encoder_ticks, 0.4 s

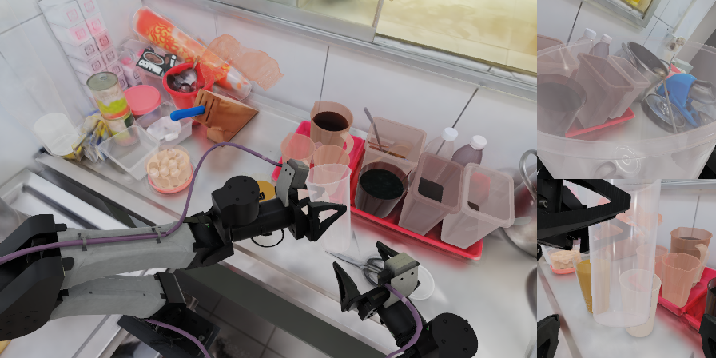R joints 6 43 6 35 -48 -1, 232 -81 215, 59 80 -2, 80 -60 -1, 90. L joints -32 60 24 33 11 -28, 291 12 262, 73 -68 -5, -58 -66 48, 78. Camera -60 -49 767, 54 29 -79, 48 -88 0
2114,2536,2119,2445,1504,2039,90,1686,2733,2326,2423,2175,1730,78

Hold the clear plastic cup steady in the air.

2117,2535,2116,2464,1496,2046,90,1685,2726,2309,2439,2155,1722,77
